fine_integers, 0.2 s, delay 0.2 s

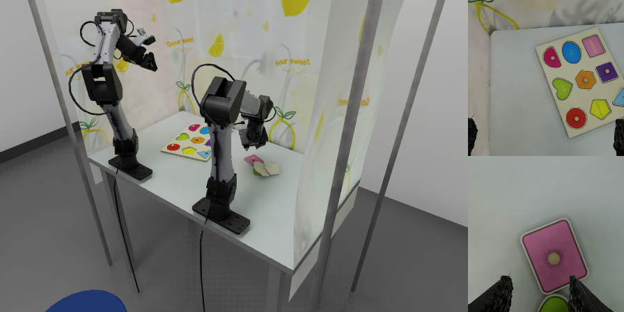R 332 -123 80, 33 32 -88, 75 -65 5, 40. L 217 307 357, 65 -7 -76, -10 -99 0, 93. Camera -633 -763 787, 67 51 -54, 60 -80 0
33192,-12315,7992,-26357,-12215,-6779,4010,21721,30677,35684,29074,-1519,10765,9346

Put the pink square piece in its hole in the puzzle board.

33866,-13100,8059,-25461,-13091,-6423,4066,21740,30691,35697,29076,-1530,10790,9400
